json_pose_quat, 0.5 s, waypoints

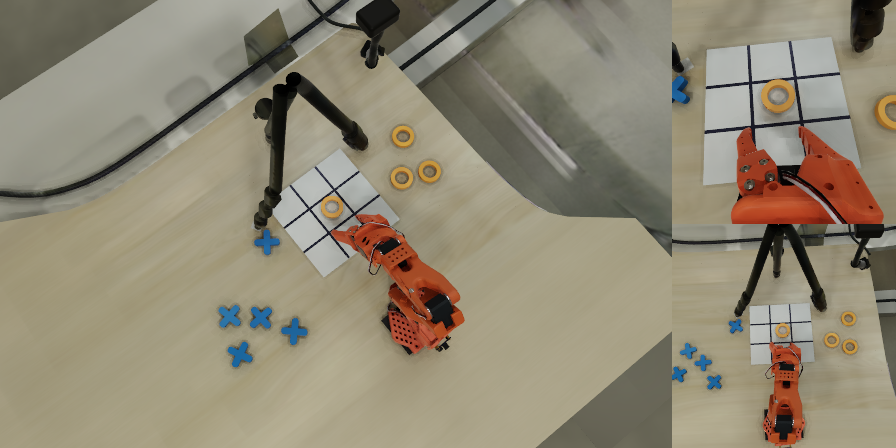R 189 -13 38, 63 -6 -78, -11 -99 -1, 44. Camera -36 199 1166, 21 -16 -96, -62 -78 0
{"arm": {"position": [0.189, -0.013, 0.038], "rotation": [0.013, 0.940, -0.056, 0.335], "gripper": 0.044}}

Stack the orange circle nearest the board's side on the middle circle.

{"arm": {"position": [0.188, -0.137, 0.039], "rotation": [0.102, 0.891, -0.302, 0.323], "gripper": 0.045}}
